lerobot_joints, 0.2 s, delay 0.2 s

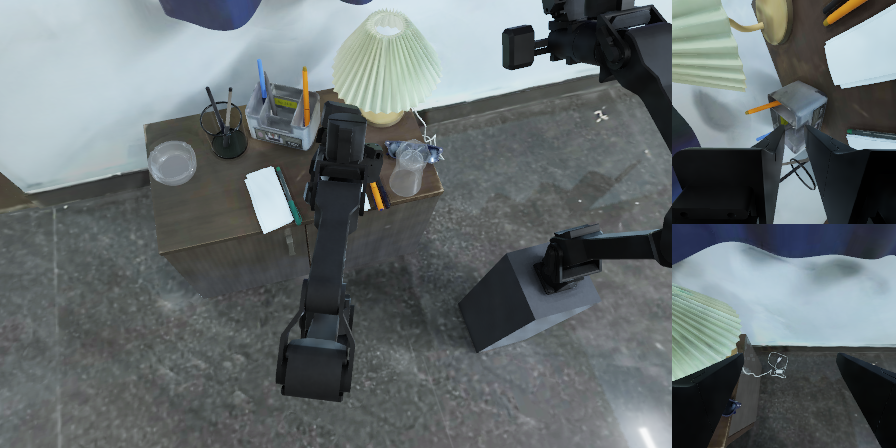R joints 0 70 75 -44 1 -1, 353 -232 284, 77 -2 -64, 0 -100 2, 86. L joints -22 62 35 -9 -15 99, 325 151 145, 82 -4 -57, -52 37 -77, 18. Camera -165 266 900, 39 -11 -91, -26 -97 1
{"right_j1.pos": -0.2, "right_j2.pos": 70.0, "right_j3.pos": 74.8, "right_j4.pos": -44.4, "right_j5.pos": 0.9, "right_j6.pos": -0.6, "right_grip.pos": 99, "left_j1.pos": -21.7, "left_j2.pos": 62.0, "left_j3.pos": 34.8, "left_j4.pos": -8.8, "left_j5.pos": -14.9, "left_j6.pos": 99.1, "left_grip.pos": 21}

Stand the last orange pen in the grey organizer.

{"right_j1.pos": -0.2, "right_j2.pos": 70.0, "right_j3.pos": 74.8, "right_j4.pos": -44.4, "right_j5.pos": 0.9, "right_j6.pos": -0.6, "right_grip.pos": 100, "left_j1.pos": -42.8, "left_j2.pos": 71.2, "left_j3.pos": 36.0, "left_j4.pos": -23.1, "left_j5.pos": -20.5, "left_j6.pos": 122.0, "left_grip.pos": 21}
